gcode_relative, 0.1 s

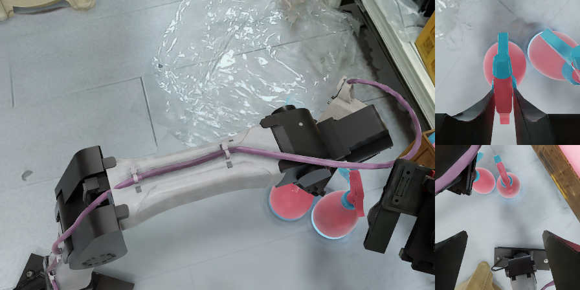R 174 -211 362, 67 8 -74, 4 -100 -7, 87. L 280 -104 168, 45 -17 -88, -34 -94 0, 20. Camera 3 -24 839, 39 11 -91, 27 -96 0

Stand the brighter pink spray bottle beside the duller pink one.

T2 G91 G1 X0.0 Y0.0 Z0.0 A0.0 B0.0 C0.0 S0.0
